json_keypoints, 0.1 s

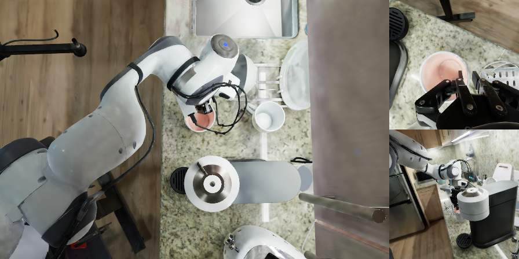R 670 150 85, -28 -7 -96, 8 99 -10, 25. Camera 566 -32 1132, 6 10 -99, 88 -48 1
{"arm": {"points": [703.3, 158.9, 200.0, 668.3, 128.2, 87.2, 672.1, 172.6, 82.8]}}

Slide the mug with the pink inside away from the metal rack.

{"arm": {"points": [702.0, 160.5, 198.6, 667.1, 130.3, 85.8, 671.5, 172.6, 81.2]}}
